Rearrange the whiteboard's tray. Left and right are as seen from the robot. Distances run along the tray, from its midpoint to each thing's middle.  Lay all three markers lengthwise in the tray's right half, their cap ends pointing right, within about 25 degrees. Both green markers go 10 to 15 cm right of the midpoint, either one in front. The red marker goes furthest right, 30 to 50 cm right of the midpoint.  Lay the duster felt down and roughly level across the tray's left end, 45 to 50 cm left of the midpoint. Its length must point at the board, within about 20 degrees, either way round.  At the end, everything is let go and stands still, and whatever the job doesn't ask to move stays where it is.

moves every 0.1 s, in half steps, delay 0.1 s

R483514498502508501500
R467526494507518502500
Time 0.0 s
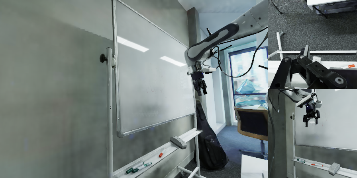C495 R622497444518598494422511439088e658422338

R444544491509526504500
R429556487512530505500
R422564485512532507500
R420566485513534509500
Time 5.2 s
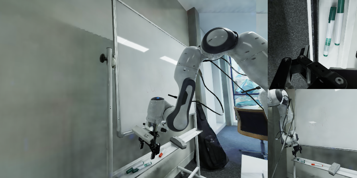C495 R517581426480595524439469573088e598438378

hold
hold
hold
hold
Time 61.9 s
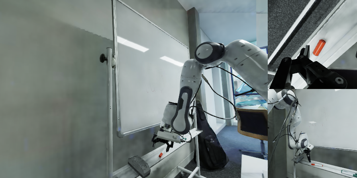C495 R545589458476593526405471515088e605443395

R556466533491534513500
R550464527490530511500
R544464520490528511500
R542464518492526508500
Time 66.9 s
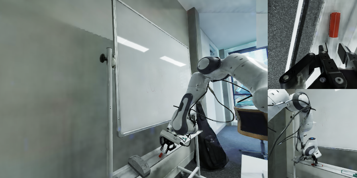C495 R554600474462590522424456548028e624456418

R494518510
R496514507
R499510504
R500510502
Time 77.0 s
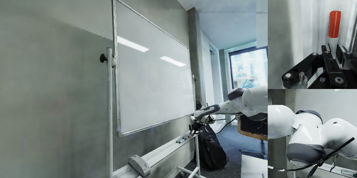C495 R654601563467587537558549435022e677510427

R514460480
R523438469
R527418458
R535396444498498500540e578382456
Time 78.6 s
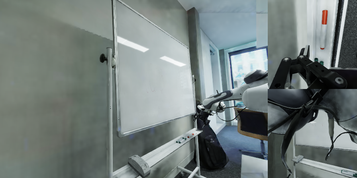C495 R666572550466586538558551436088e696484413

R502492491
R501498496
hold
hold
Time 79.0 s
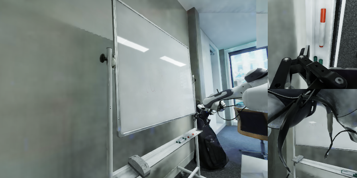C495 R666571549467587537558550435088e696482412

R499502504
R499502504
R499502504
R499502504
R499502504
R499502504
R499502504
R499502504
R499502504
R499502504
R499502504
R499502504
R501502504
R501500504
R501500504
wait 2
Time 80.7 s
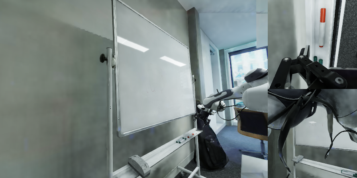C495 R666571549466587536558549435088e696482412

done
